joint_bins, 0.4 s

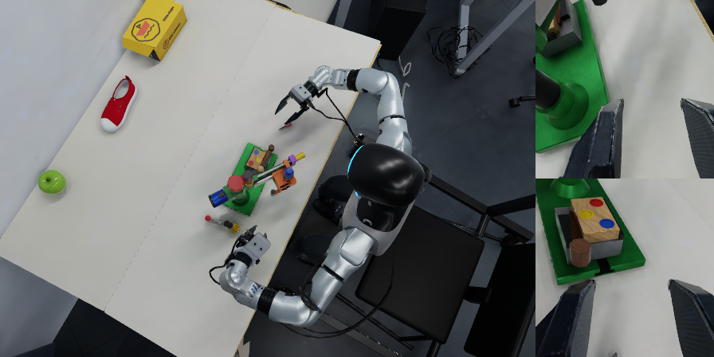R joints -68 -72 91 27 79 -33 55, 330 -150 111, 33 88 -34, 94 -31 12, 39. L joints -25 84 -27 16 -48 -36 -81, 221 200 125, 0 -81 -58, -94 19 -27, 32. Camera 156 274 1159, 11 -21 -97, -88 -47 0

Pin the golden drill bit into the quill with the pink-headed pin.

161 135 130 157 142 112 139 128 124 127 128 132 159 102 133 100
